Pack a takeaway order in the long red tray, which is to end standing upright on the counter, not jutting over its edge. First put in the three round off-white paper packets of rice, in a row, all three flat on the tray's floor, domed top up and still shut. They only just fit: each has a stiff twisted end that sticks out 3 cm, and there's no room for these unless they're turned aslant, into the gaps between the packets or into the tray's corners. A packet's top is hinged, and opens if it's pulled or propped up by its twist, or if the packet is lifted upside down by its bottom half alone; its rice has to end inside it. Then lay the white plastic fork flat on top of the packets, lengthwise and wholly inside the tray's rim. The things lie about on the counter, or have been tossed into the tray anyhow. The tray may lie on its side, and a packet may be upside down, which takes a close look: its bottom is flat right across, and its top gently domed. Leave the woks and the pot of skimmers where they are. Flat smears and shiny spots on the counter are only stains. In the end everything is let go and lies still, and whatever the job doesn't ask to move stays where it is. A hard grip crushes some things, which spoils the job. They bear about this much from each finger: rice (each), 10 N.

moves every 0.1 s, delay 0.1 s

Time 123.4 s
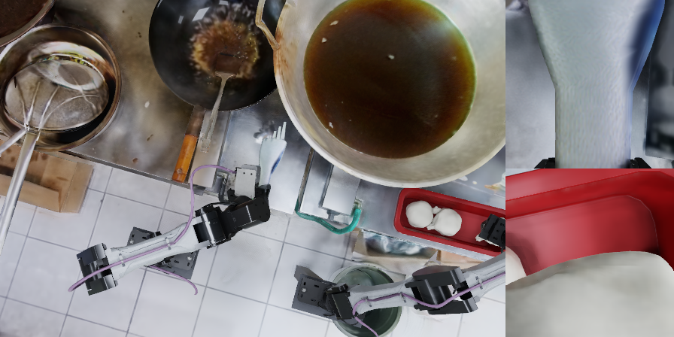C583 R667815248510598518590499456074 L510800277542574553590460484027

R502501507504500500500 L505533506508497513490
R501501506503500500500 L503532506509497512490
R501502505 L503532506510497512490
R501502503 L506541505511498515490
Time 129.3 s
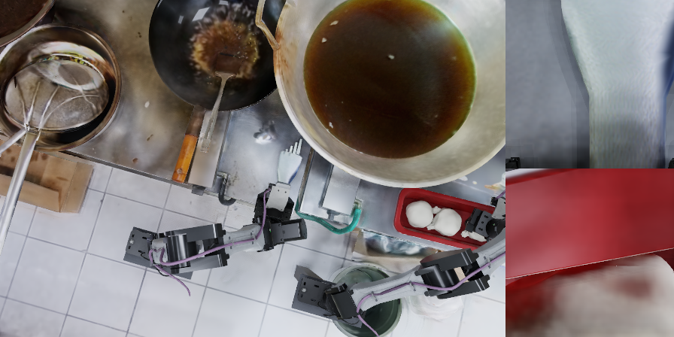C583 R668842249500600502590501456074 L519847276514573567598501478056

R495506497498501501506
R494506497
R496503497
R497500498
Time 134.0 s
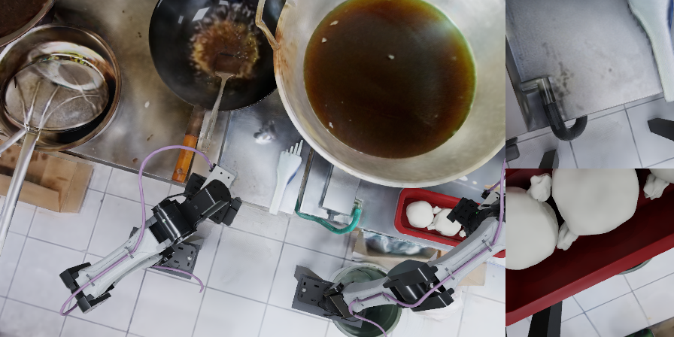C583 R635802251503600492573492433065 L481788273535587536584488448089

R473489499499508496495 L484456509512500488500
R473490498500508496495 L481461509513498490500
R471493497499508497495 L477466510513497492500
R465495498499508498500 L469465511514494493500
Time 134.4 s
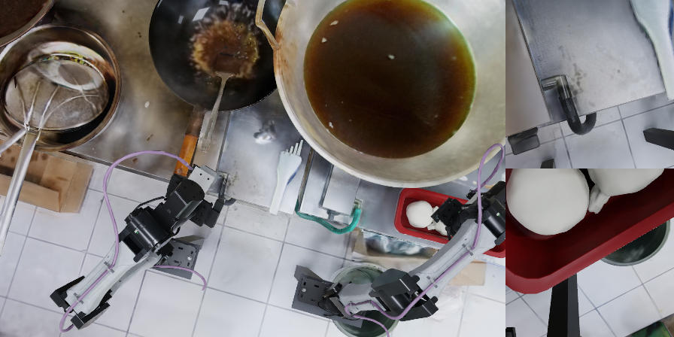C583 R623797250506600493569491429058 L472781273538583540585485449089

R474495500499506498500 L476466511514495493500
R473496498500506498500 L476470511514494495500
R470498496500506498500 L473477512513492498500
R463498496500506498500 L466481514513489500500
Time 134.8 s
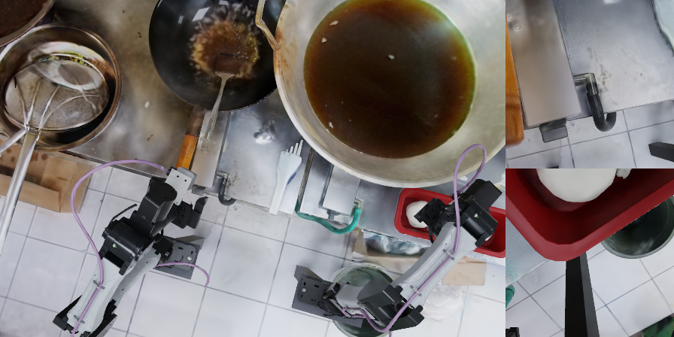C583 R612795250507600493567490426057 L461777273535581547589486457089

R472497498501505497500 L474481513513492500500
R473499497501505498500 L475485512512492502500
R470503496500504499500 L475489513511492504500
R464504496500503500500 L469492514510489505500
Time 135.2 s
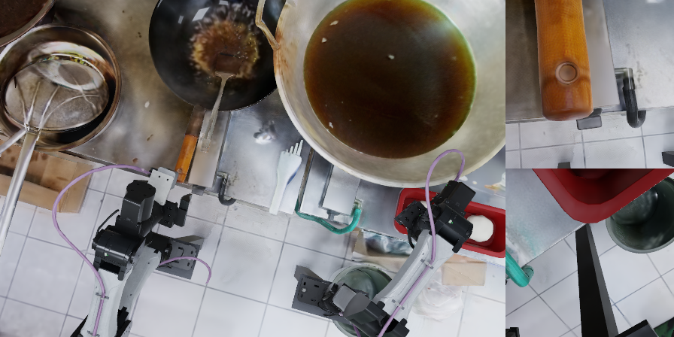C583 R600793249509600496566491425057 L451777273527581551594490467089

R472503497501503500500 L476492514510491505500
R472503497501502500500 L477497514507492506500
R468506498501500501500 L475500514506492506500
R460508500501498502500 L468504516505488507500
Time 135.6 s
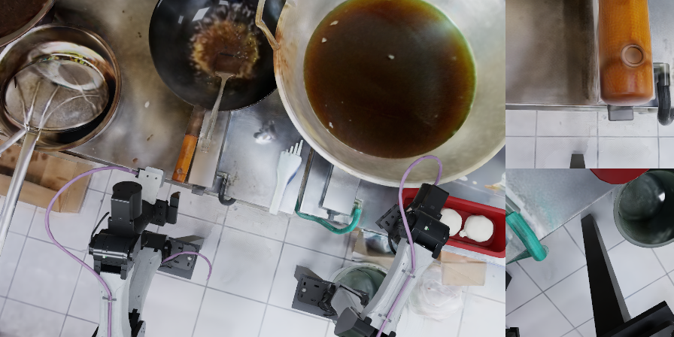C583 R588793247510600498568492427057 L443780274517584552597494478089

R470506500 L475501515505491507500
R470507503502498502500 L486495515507497505500
R467509505502495502500 L492490516509499504500
R459512507502491503500 L493489515510498504500
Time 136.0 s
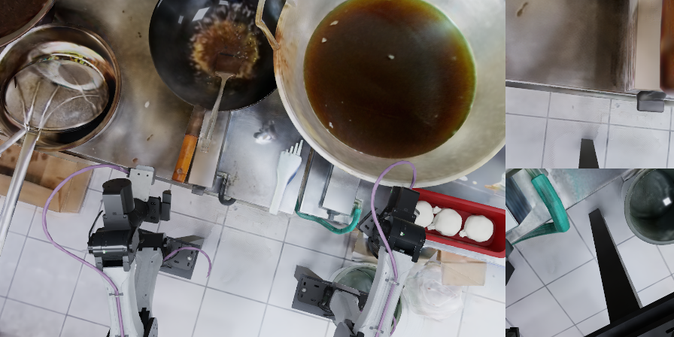C583 R576794246508600499573493432057 L438783274511586549599496484089

R470509509503494502500 L494488515510498503500
R472509514504494502500 L494488515510498503500
R469510519504492502500 L494488515510498503500
R461513522504488502500 L495488515510498503500
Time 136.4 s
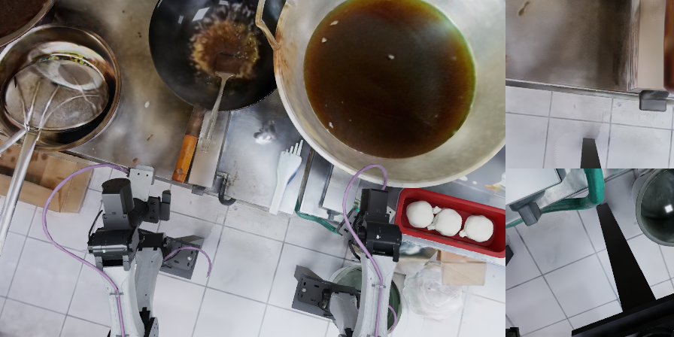C583 R566796246507600502580496440057 L438783274511586549599497484089

R472510519503492502500 L495488514509498502500
R474512522503493502500 L496490511507499502500
R472514527502492501500 L498493508505499501500
R464518531502489501500 L499495505504499501500
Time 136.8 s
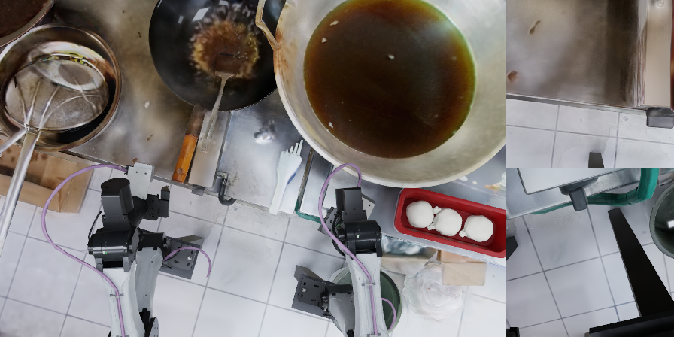C583 R555798250505600506588499452057 L437781277509583555599500485089

R471516528501492501500 L499497503
R473516531502494500500 L500498501
R472516533503494500500
R466518538503492500500
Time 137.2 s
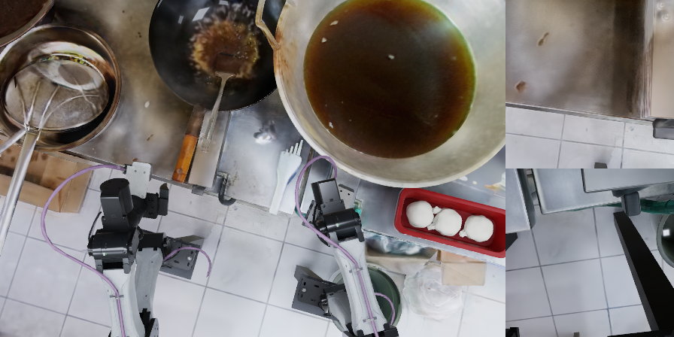C583 R546802255504600506592499462057 L436780278507582557599501486089

R473513535504494500500
R474514538505496500500
R474516538505496500500
R471520541504495500500
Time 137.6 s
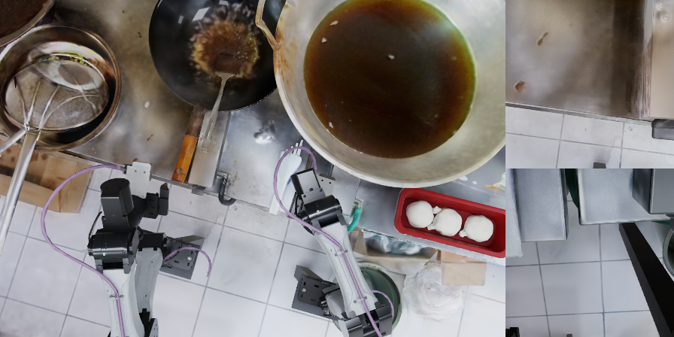C583 R536807263503600506596499470057 L437780278508582557599501486089

R476519536504496500500
R479517534504498500500
R482515531504498500500
R483514530504499500500
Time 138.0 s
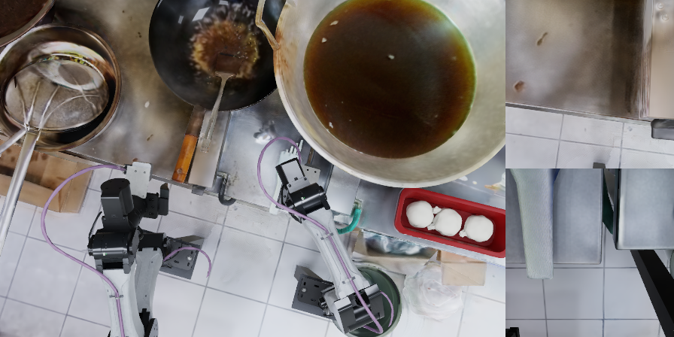C583 R530812269502600507597499475057 L437780278508582557599501486089

R485515527503499500500
R488513524
R489511522
R490510520502500500500
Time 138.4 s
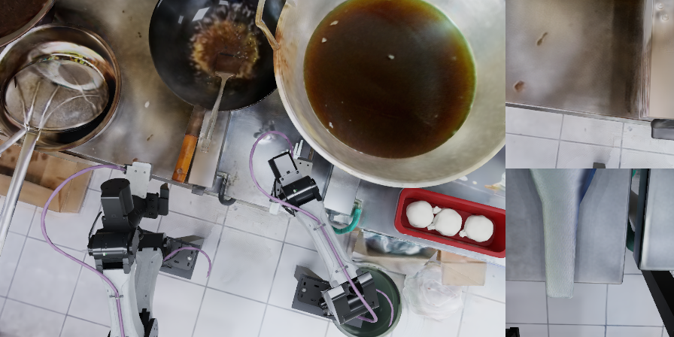C583 R527814273502600508597500476057 L437780278508582557599501486089

R491511519
R491511519502499499500
R491512518
R492510517
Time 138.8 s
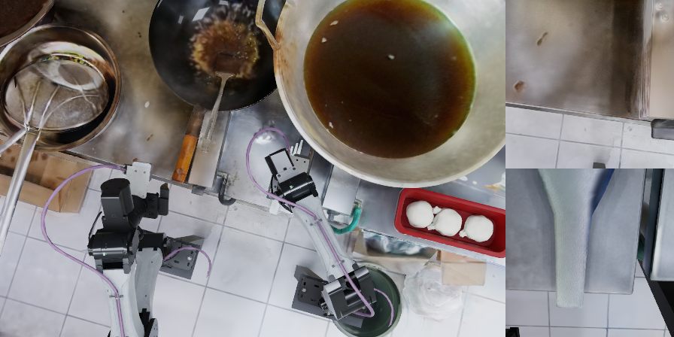C583 R525816275502600508597500477057 L437780278508582557599501486089

R494509515
R496507514
R497507513
R497507513
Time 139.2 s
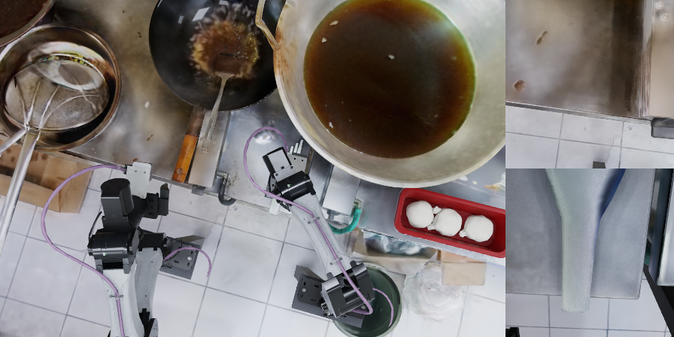C583 R524816276502600508597500478057 L437780277508582557599500486089

R497507513
R498506511
R499503507
R500501504
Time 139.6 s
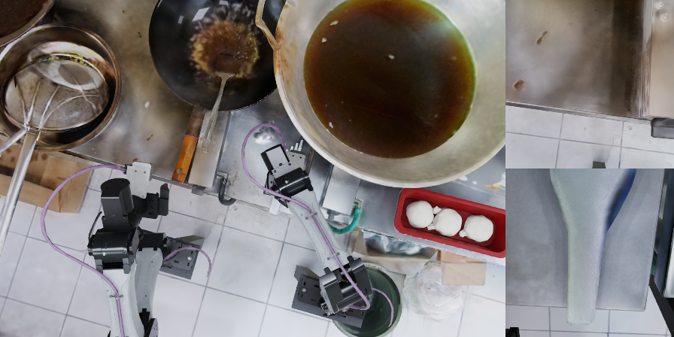C583 R523818278502600509597500478057 L437780277508582557599500486089

R500499502
hold
hold
hold
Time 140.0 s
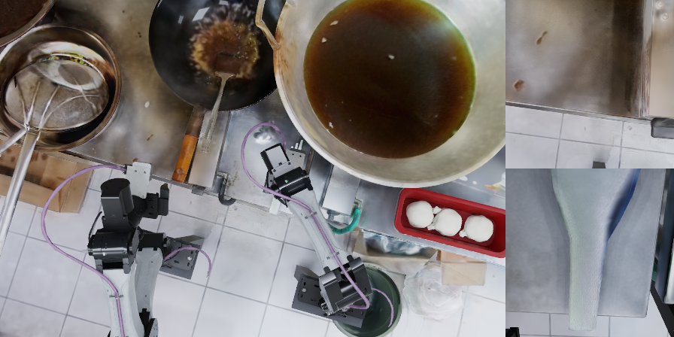C583 R523818279502599510597500477057 L437780277508582557599500486089

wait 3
R499515500494503502500
R498530501489506503500
R498530500490506503500
R498533499493505504500
R499531500497504505500
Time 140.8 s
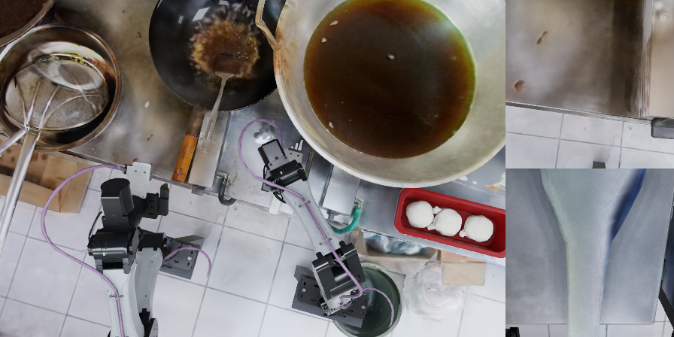C583 R522826280503600501597497474057 L437780277508582557599500486089

R500537499498503504500
R501540498497502503500
R500535499498502503500
R499528500500502503500
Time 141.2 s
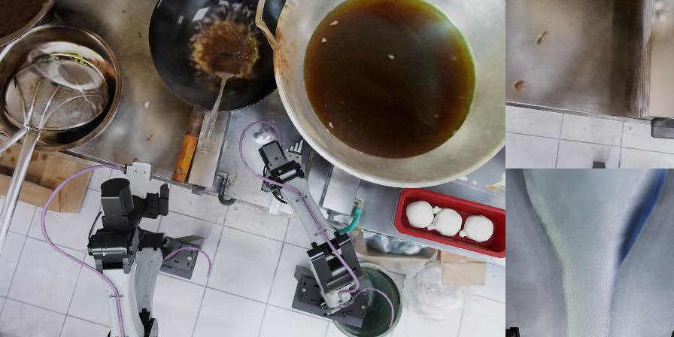C583 R522837279503600499596497473057 L437780277508582557599500486089

R500522500500502503500
R500519499500501503500
R501517498499501503500
R502514497498501502500
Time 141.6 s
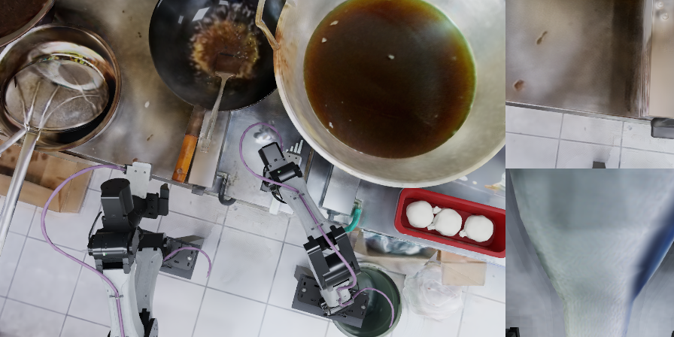C583 R521842280502600501596499473057 L437780277508582557599500486089

R502513496498501502500
R502514495498501502500
R503515494497501502500
R503515494497501502500
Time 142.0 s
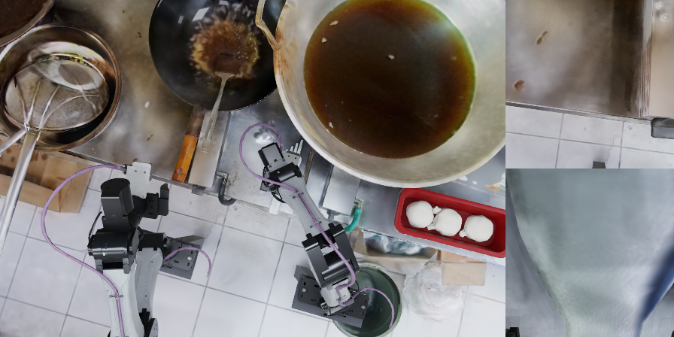C583 R521844281501600502596499473057 L437780277508582557599500486089

R503512494497501502500
R503509494497501502500
R503506494497501502495
R503506494497501502495
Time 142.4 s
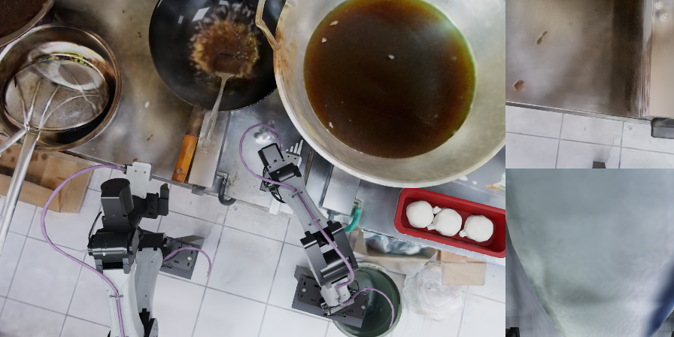C583 R521846281501600502596499473055 L437780277508582557599500486089

R504506493497501501490
R504506493497501501490
R503505494497501501490
R502503496498501501490
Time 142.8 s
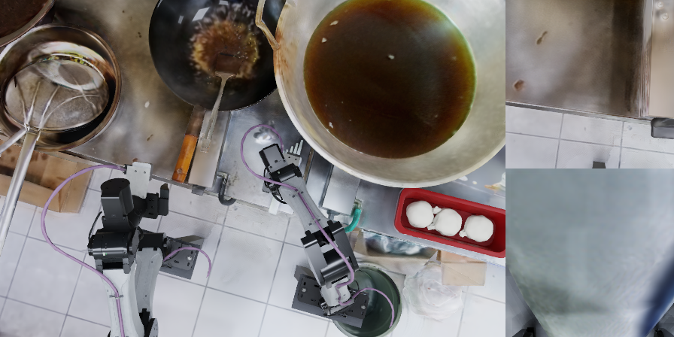C583 R522847280501600500596499472041 L437780277508582557599500486089

R500501498499500501490
R501501498499500500490
R501501498499500500495
R501501498499500500495
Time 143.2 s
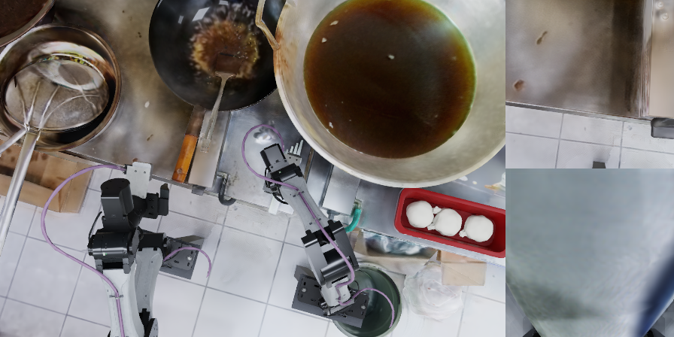C583 R522847280500600500596500472037 L437780277508582557599500486089

R501501498499500500495
R501501498500500500505
R501501498
R501501498
R501501498
R501501498
R501501498
R501501498
R501501498
R501501498
R501501498
R501501498
R501501498
R501489498
R501476498
R501464498
R501452499
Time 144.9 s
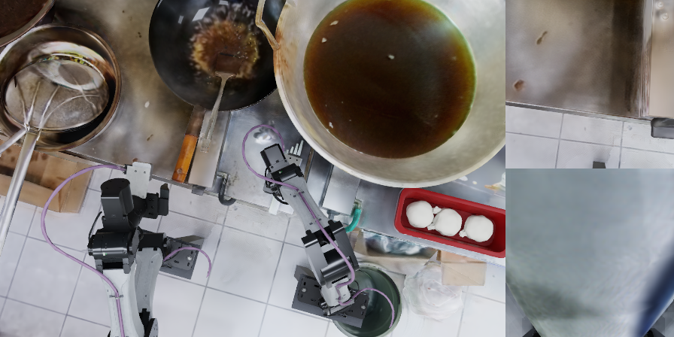C583 R523846278501600497596499472037 L437780277508582557599501486089

R498455504
R497464506504499501500
R498476504503499501500
R498482503
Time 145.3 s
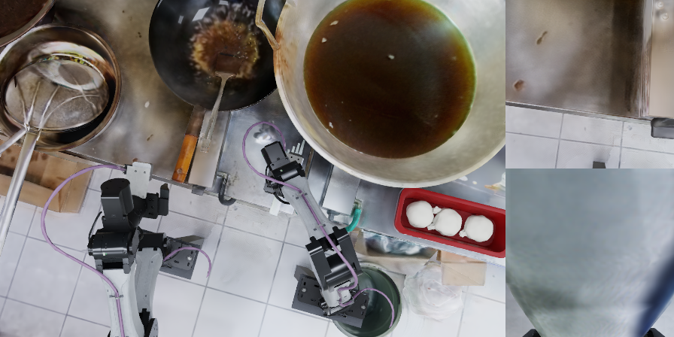C583 R523839278501600496596498471037 L437780277508582557599501486089

R497483505503500501500
R497483507504500501500
R497484507504500501500
R498488505504500501500
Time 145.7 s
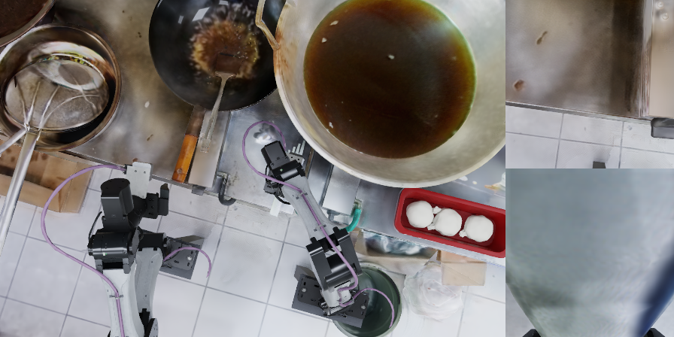C583 R522837279500600497596499471037 L437780277508582557599501486089

R499493503
R500498501
hold
hold
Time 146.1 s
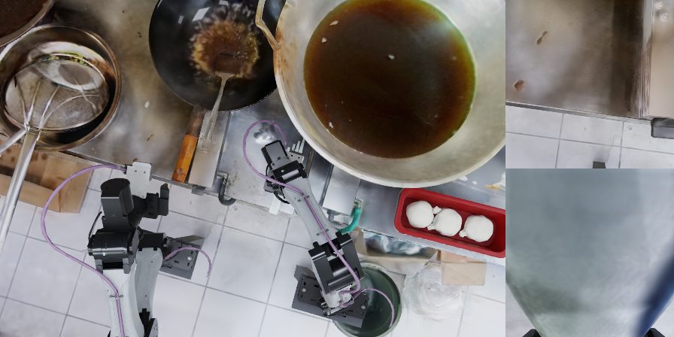C583 R522835279499600499596500471037 L437780277508582557599501486089

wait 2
R512486487501503499500
R524470473503507498500
R536458460505510497500
R543453455505514497500
R548459456505517497500
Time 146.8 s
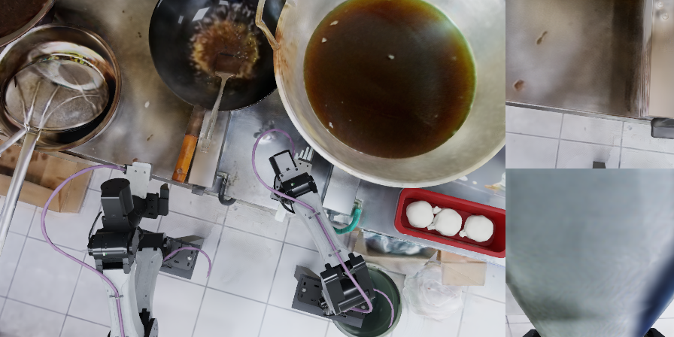C583 R528824272499600505594503467037 L437780277508582557599501486089

R551467455504519496500
R548476461502519496500
R544481468502519497500
R539486476501518498500
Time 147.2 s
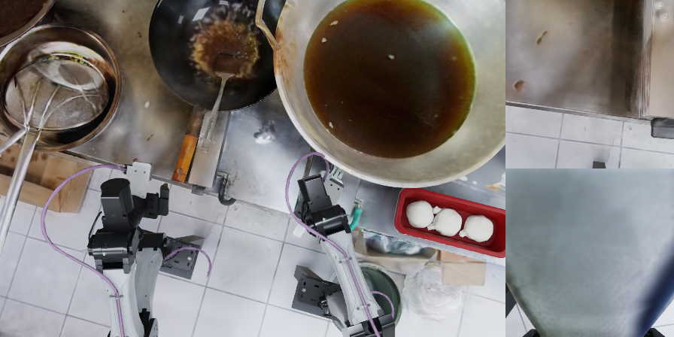C583 R544809260501599516585507448037 L437780277508582557599501486089

R540489480500519498500
R540489484500519498500
R536492487500517498500
R536491492500517498500
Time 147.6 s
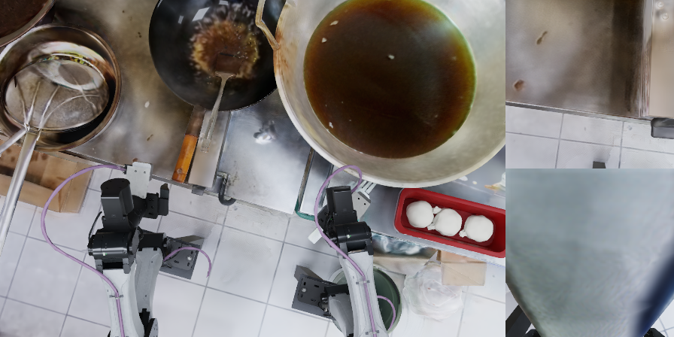C583 R557804255505598518573509432037 L437780277508582557599501486089

R538488497501517498500
R538487501502516498500
R540487503502516498500
R541490502501516498500
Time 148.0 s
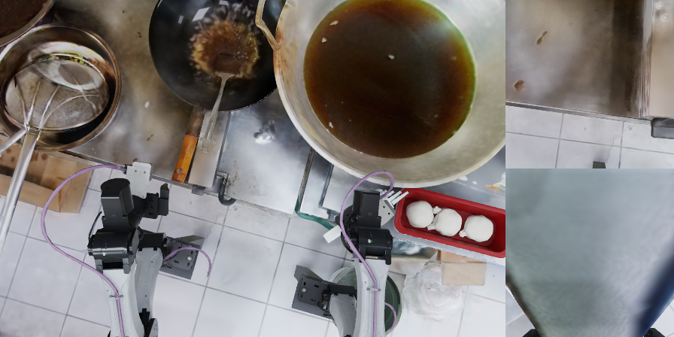C583 R569800254509598518557510419037 L437780277508582557599501486089

R536493502500514499500
R537496503498514500500
R539498503498515501500
R536499504498513501500
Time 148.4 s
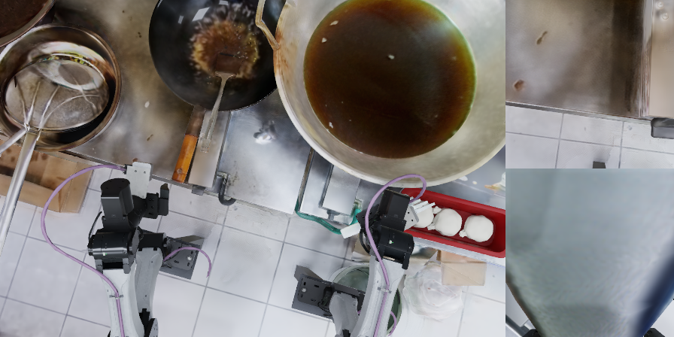C583 R582797253513598516540510409037 L437780277508582557599501486089

R536501503498513502500
R538503503498514503500
R537504503498514503500
R538506504499513504500
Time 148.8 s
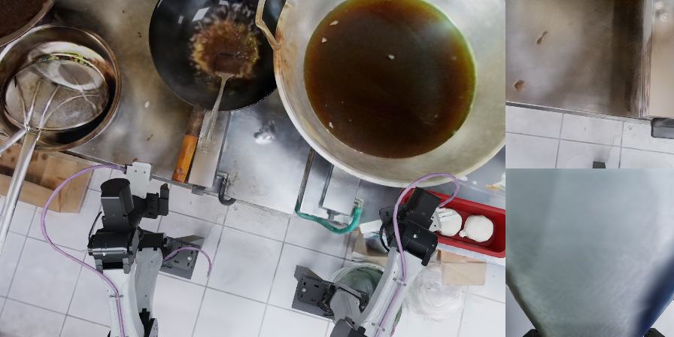C583 R595796253515598512522508403037 L437780277508582557599501486089

R538508505499513505500
R541509506499514506500
R542514506499513506500
R540518507499512507500
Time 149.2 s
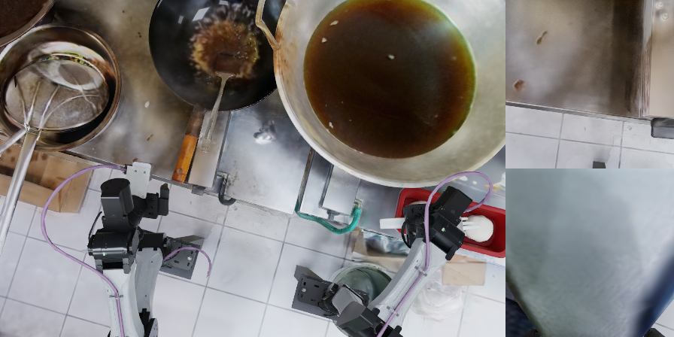C583 R608798253513599507506507400037 L437780277508582557599501486089

R540520506499511507500
R531516508500508505500
R530518508500507505500
R532521509500507505500
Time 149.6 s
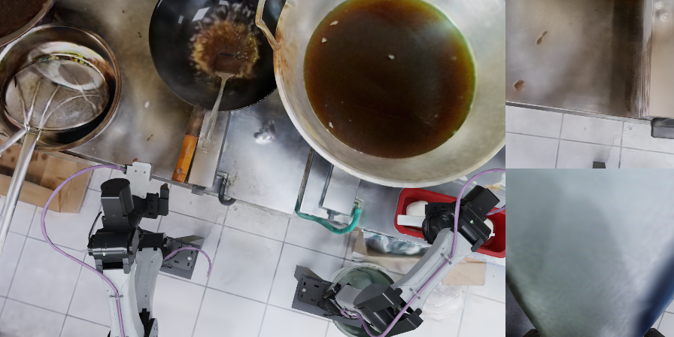C583 R619802253508600503495504400037 L437780277508582557599501486089

R537525508499509506500
R531524507499507505500
R525522507500506504500
R521519507501505503500
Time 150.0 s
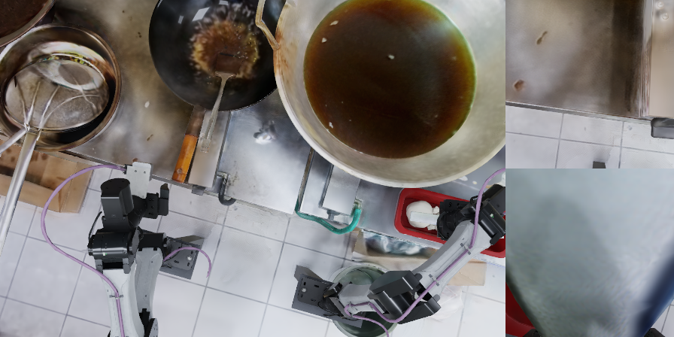C583 R628808254504600500487501401037 L437780277508582557599501486089

R521518507501505503500
R520518506501505503500
R516518506500504503500
R513515506501503503500
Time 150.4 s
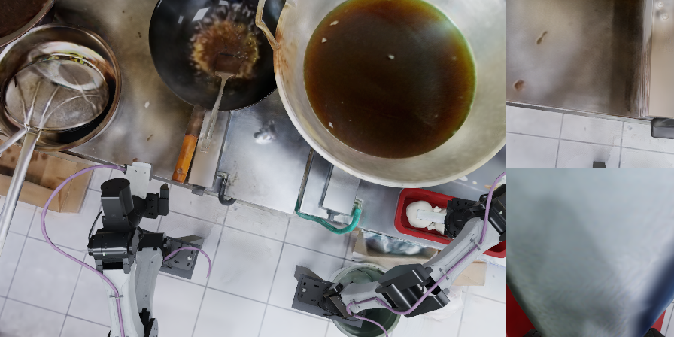C583 R634811254502600500483500401037 L437780277508582557599501486089

R512514505501503502500
R511514504501503502500
R511515504500503503500
R511515505500503503500
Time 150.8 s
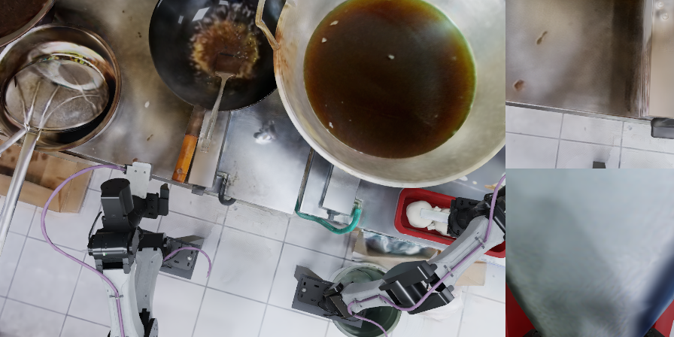C583 R636813255502600500482500402037 L437780277508582557599501486089

R509514505500503503500
R505512502500503503500
R503510502501502502500
R502510502
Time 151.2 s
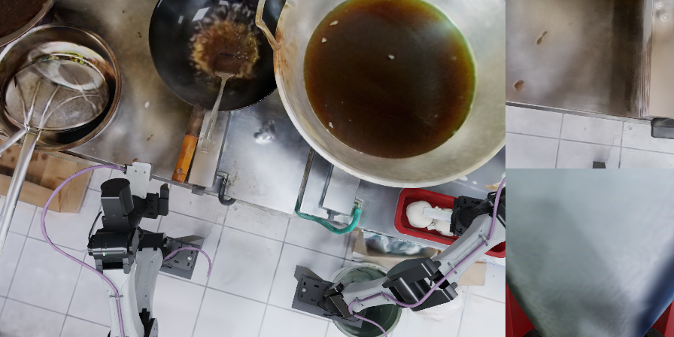C583 R638814255501600499481500402037 L437780277508582557599501486089

R502510502
R502510502
R501510502
R500509501
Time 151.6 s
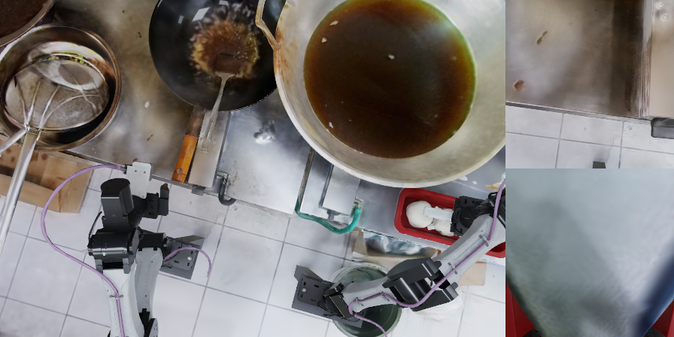C583 R639815256501600501480501402037 L437780277508582557599501486089

R499506501
R499504500
R499502499
hold
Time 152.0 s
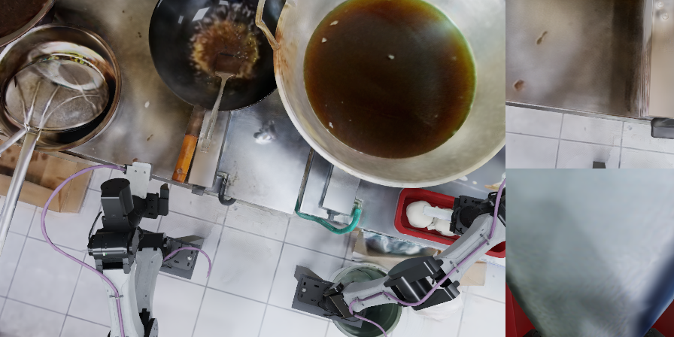C583 R639816256500600501479501402037 L437780277508582557599501486089

hold
hold
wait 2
R500513501
R500524501
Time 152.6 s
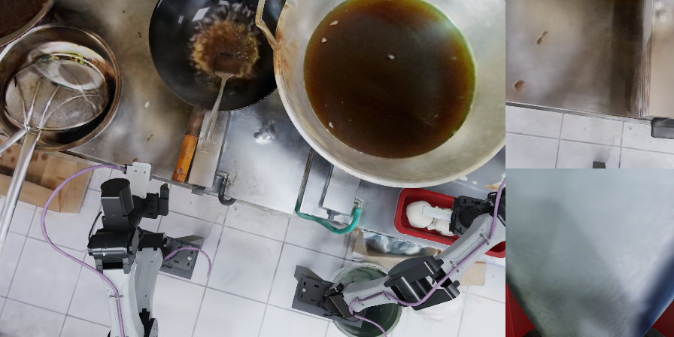C583 R639817256500600500479500402037 L437780277508582557599501486089

R501523502
R504521504
R506518506
R504519505
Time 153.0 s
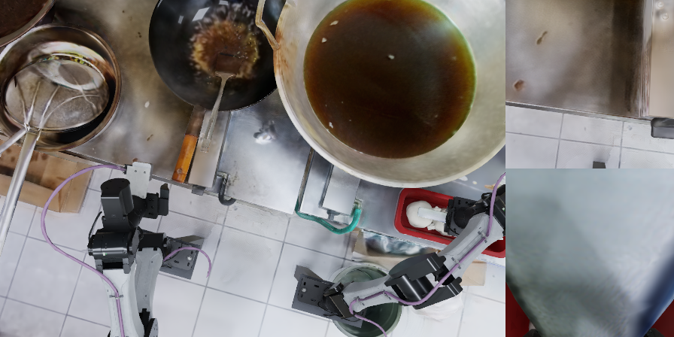C583 R638825256498600500479499402037 L437780277508582557599501486089

R503517504
R504514504
R504510505
R503509504
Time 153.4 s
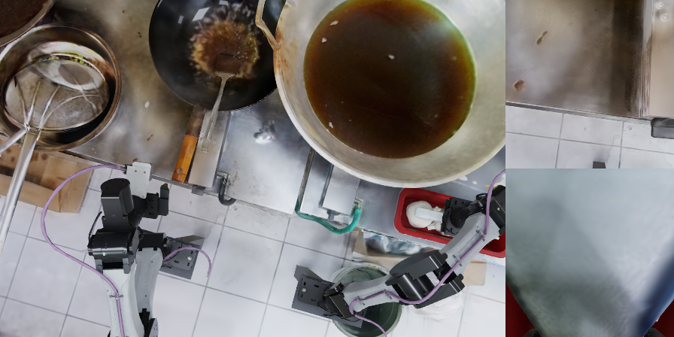C583 R638830256499600500479500402037 L437780277508582557599501486089

R502509503
R501510502
R501510503
R501508503
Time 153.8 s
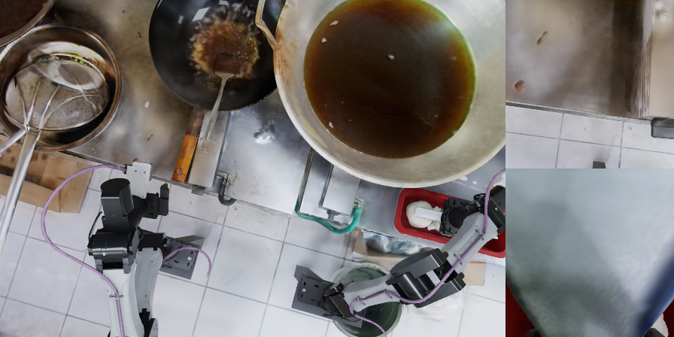C583 R639833256499600500479500402037 L437780277508582557599501486089

R501504503
R501502502
hold
hold
